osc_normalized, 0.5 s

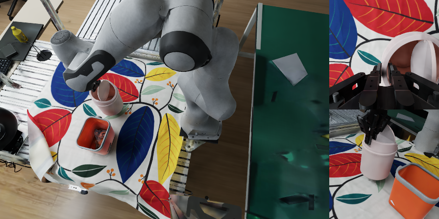R 525 5 214, 5 0 -100, -100 -1 -5, 13. Camera 69 386 998, 10 -41 -91, -97 -23 0

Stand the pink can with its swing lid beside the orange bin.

[-0.053, 0.074, -0.148, -0.005, -0.007, 0.004, 1.00]
